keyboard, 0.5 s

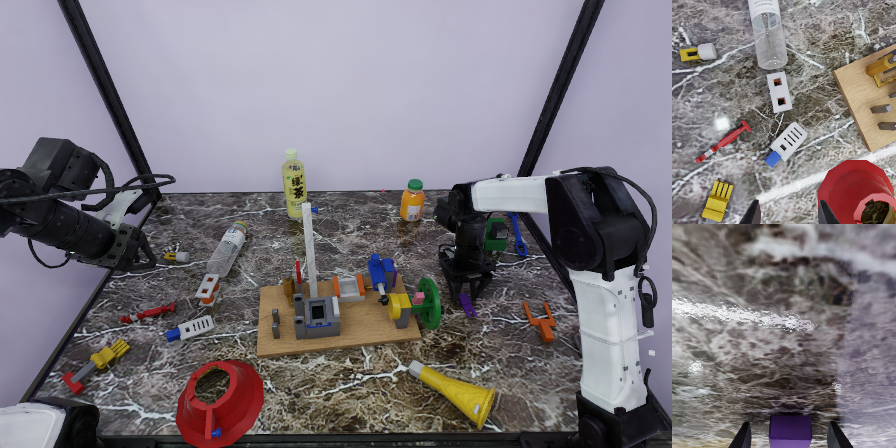R 281 637 488, 5 96 -28, 99 0 17, 43. L -337 428 409, 21 88 42, 95 -9 -29, 34. Camera 653, -1 65 76, 100 1 0

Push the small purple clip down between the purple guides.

R> d1 r1 w2 i1 x34
